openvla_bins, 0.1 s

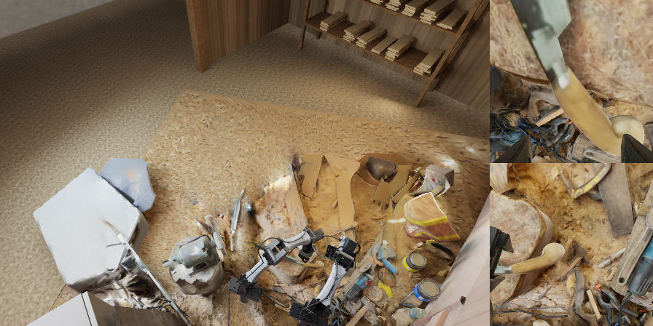R 503 493 1540, 18 20 96, 92 30 -24, 98. L 381 586 1770, 9 79 61, 61 -53 59, 53. Camera 1846, 0 -61 -79

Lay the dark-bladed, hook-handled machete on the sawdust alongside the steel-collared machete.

128 128 128 128 128 128 255 129 129 128 128 128 128 141
